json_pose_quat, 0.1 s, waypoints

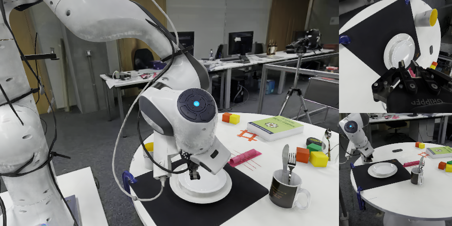R 432 -118 180, 31 51 -81, 36 72 59, 24. Camera 126 -581 577, 42 83 -37, 89 -46 -4
{"arm": {"position": [0.432, -0.118, 0.180], "rotation": [0.094, 0.226, 0.923, 0.298], "gripper": 0.024}}

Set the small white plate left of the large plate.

{"arm": {"position": [0.468, -0.137, 0.136], "rotation": [0.095, 0.224, 0.915, 0.322]}}
